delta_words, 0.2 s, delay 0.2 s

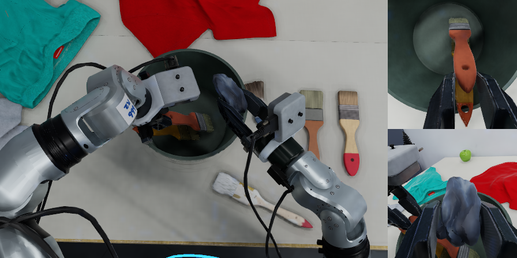R 71 640 249, -64 9 77, 75 29 59, 34. L -32 699 239, 35 93 11, 32 -1 -95, 20. Camera 842, 2 95 30, 100 -2 0

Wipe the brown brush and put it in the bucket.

R right 0 close 34 L left 4 down 2 away 1 ccw 1 tipleft 1 close 20
